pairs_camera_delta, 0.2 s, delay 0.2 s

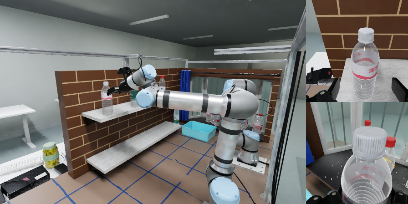R 705 129 1829, 5 21 98, 100 1 -6, 66. L -240 -53 967, -73 29 61, 59 -17 79, 88. Camera 774, 0 -97 -22

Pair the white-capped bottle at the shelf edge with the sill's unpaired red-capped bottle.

R: position x=+84 y=+57 z=+68 rotation rx=+0.3 ry=+9.6 rz=+2.5 grip=-40 | L: position x=+0 y=+0 z=+0
